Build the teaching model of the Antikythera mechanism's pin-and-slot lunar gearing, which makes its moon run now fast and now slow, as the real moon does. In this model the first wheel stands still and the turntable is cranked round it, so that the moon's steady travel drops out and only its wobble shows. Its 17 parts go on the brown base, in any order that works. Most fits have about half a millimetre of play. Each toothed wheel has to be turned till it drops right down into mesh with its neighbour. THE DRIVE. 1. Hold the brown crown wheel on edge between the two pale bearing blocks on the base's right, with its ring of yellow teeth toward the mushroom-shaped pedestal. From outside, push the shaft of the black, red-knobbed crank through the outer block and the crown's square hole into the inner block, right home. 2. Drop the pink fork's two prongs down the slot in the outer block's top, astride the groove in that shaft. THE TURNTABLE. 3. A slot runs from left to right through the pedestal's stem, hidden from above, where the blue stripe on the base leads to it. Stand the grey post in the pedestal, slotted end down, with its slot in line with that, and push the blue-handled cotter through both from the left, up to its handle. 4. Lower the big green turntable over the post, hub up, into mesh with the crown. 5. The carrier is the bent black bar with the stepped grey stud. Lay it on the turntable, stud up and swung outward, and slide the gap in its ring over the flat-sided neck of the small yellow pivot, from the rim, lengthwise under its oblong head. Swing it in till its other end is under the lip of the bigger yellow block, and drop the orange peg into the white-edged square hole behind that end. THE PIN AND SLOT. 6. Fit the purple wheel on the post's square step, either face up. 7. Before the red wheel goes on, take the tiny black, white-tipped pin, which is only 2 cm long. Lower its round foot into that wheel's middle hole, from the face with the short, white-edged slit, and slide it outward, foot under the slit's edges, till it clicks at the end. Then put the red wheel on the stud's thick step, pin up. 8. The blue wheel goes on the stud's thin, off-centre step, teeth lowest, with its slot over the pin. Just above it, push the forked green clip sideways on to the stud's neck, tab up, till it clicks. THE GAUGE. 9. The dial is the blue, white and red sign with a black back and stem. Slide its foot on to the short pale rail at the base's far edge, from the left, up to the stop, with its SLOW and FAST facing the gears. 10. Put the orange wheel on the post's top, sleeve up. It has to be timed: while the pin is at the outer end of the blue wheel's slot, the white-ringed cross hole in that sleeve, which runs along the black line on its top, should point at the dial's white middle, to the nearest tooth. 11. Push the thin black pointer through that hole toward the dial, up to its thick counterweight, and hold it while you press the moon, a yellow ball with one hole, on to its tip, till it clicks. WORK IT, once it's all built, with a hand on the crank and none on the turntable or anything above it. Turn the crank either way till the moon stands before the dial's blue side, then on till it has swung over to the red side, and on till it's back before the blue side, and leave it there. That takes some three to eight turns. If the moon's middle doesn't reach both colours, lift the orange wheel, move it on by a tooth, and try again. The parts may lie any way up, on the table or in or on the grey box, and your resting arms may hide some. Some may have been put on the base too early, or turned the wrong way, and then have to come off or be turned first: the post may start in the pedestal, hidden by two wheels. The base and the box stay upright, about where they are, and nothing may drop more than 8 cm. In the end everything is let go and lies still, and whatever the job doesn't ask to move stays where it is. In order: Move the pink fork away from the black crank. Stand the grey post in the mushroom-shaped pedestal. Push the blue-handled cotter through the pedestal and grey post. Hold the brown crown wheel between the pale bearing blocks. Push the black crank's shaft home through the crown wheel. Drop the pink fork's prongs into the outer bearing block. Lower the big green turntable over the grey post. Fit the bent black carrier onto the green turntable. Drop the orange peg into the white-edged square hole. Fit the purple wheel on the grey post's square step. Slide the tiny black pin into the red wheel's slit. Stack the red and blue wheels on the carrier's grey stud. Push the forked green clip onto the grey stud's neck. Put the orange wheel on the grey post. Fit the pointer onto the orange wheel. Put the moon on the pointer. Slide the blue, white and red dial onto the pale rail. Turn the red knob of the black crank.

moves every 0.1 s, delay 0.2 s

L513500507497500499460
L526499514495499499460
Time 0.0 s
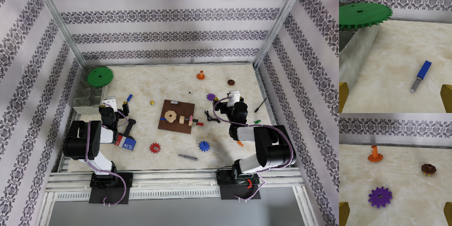C560 R572709392491526596600498509093 L421718387488532594599499513093

L537492519495500499460
L539483521498500499470
L534482518498498499480
L522486512498497499495
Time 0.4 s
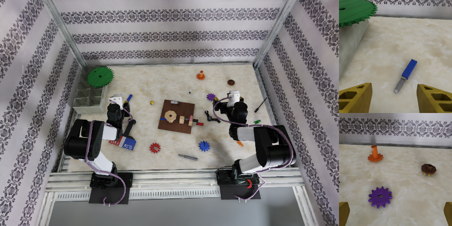C560 R572709392491526596600498509093 L433717391493536593600500508029

L523483510499497499500
L527480508500497499500
L536474509501499498500
L528474508
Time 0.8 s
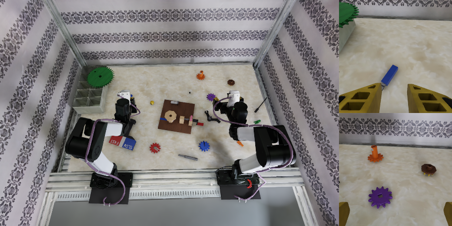C560 R572709392491526596600498509093 L442715394493540592600500507024

L526473506502498498500
L528473503502497499500
L537469502502499498500
L530471502503498498500
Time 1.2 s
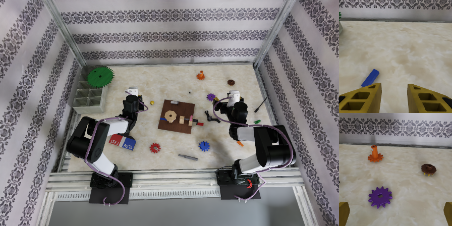C560 R572709392491526596600498509093 L453712396496541591600500505024

L527474499503498498500
L529478496502497499500
L537476494503499499500
L530478497503498498500
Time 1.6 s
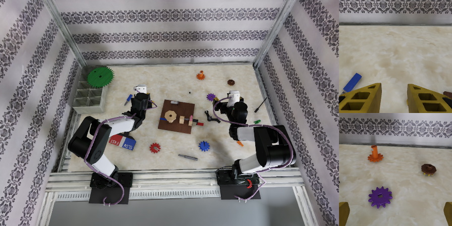C560 R572709392491526596600498509093 L466706395499540592600500501024

L528483495503498498500
L529489493502497499500
L538491490502499499500
L532492493
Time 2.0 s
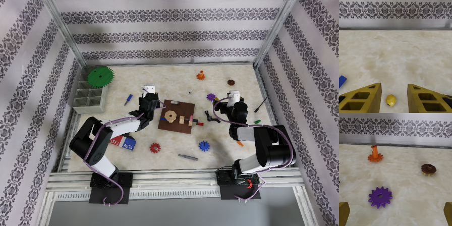C560 R572709392491526596600498509093 L477702392502538593600499498024

L529495491502498499500
L529497489503497499500
L536499485503499499500
L530498489503499499500
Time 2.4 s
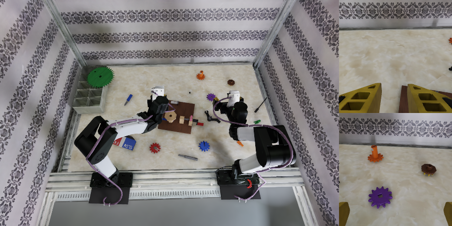C560 R572709392491526596600498509093 L486702388504537593600499496024

L527498489503498498500
L528499487504497497500
L534502482504498497500
L529501486504499497500
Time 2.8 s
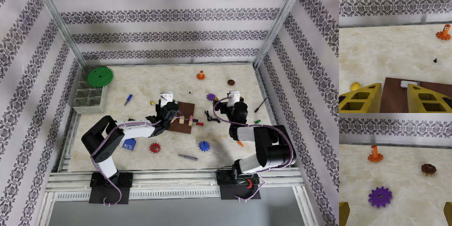C560 R572709392491526596600498509093 L496705383506536593600500493024

L526500486505498497500
L526499484506498496500
L532500480506498495500
L528498483506499494500
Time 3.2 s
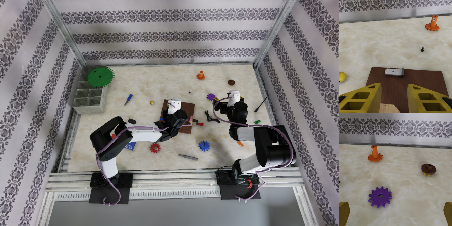C560 R572709392491526596600498509093 L505710376508536593599503490024

L526498483506498493500
L525498481506498493500
L528501478506498494500
L525499481506499494500
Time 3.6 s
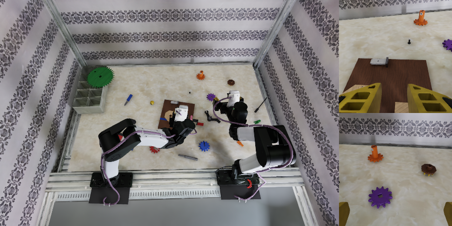C560 R572709392491526596600498509093 L514714368512534593599503486024

L520497485505498494500
L515496488505498494500
L515496489505498494500
L515497489504499494500
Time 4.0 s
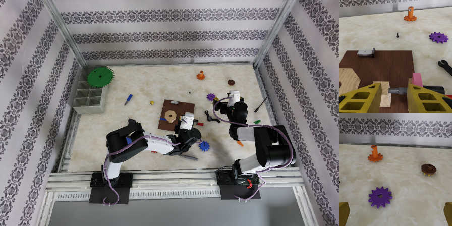C560 R572709392491526596600498509093 L520717362515532594599503483024

L513496491504498495500
L510493496503497495500
L509495498503497495500
L507498499503497496500
